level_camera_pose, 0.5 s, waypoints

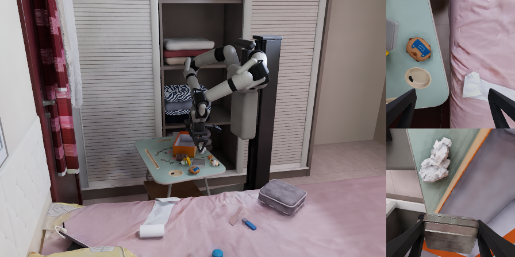R 11 737 1933, 6 99 13, -95 9 -31, 55. L 27 668 1565, -1 100 0, 21 0 -98, 79. Camera 851, 0 34 94, 100 0 0
R503684733506599513405509469055 L507667641499600500521500402079

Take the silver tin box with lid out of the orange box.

R513686707495599512445508417015 L507667641499600500521500402080
